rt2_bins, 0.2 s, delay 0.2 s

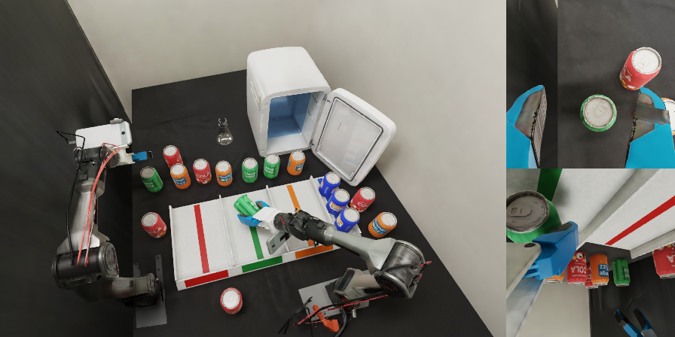R 281 -16 69, 41 48 -77, -68 73 9, 74. L 430 403 215, 60 14 -79, 19 -98 -3, 74. Camera -131 -11 971, 56 -2 -83, -1 -100 2

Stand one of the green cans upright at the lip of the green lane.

0 122 131 130 133 151 111 158 128 128 128 128 128 128 48
